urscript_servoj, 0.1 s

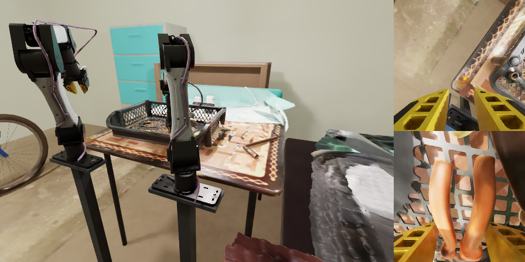R joints 35 109 71 -52 1 79, 280 -41 22, 2 -1 -100, -70 -72 -1, 54. L joints 42 67 73 -75 3 7, 182 385 220, 30 20 -93, 57 -82 1, 31. Camera -414 -449 373, 85 37 -37, 40 -92 -1
servoj([0.6083, 1.8957, 1.2387, -0.9006, 0.0229, 1.3750]) # right
rq_move(108) # right
servoj([0.7340, 1.1663, 1.2821, -1.3156, 0.0537, 0.1161]) # left
rq_move(171) # left

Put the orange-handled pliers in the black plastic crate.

servoj([0.6091, 1.8957, 1.2378, -0.8990, 0.0243, 1.3773]) # right
rq_move(218) # right
rq_move(170) # left
